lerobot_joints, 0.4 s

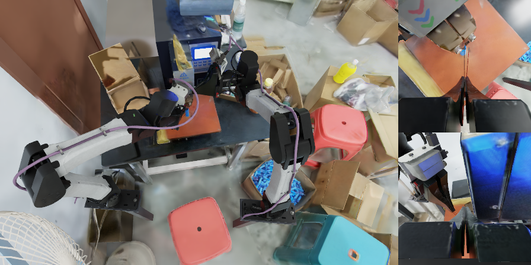R joints 20 112 80 35 -83 13, 361 10 250, -23 97 1, 96 23 -18, 0. L joints -44 77 58 -21 -14 -11, 293 65 168, 70 -35 -62, -44 -90 0, 1. Camera -121 -33 861, 45 2 -89, 8 -100 1
{"right_j1.pos": 19.9, "right_j2.pos": 111.7, "right_j3.pos": 79.9, "right_j4.pos": 34.8, "right_j5.pos": -83.4, "right_j6.pos": 13.2, "right_grip.pos": 0, "left_j1.pos": -43.9, "left_j2.pos": 76.6, "left_j3.pos": 57.9, "left_j4.pos": -20.7, "left_j5.pos": -13.7, "left_j6.pos": -11.0, "left_grip.pos": 1}

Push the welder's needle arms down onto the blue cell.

{"right_j1.pos": 20.5, "right_j2.pos": 115.3, "right_j3.pos": 79.1, "right_j4.pos": 34.7, "right_j5.pos": -84.0, "right_j6.pos": 14.1, "right_grip.pos": 0, "left_j1.pos": -43.9, "left_j2.pos": 76.6, "left_j3.pos": 57.9, "left_j4.pos": -20.7, "left_j5.pos": -13.7, "left_j6.pos": -11.0, "left_grip.pos": 0}
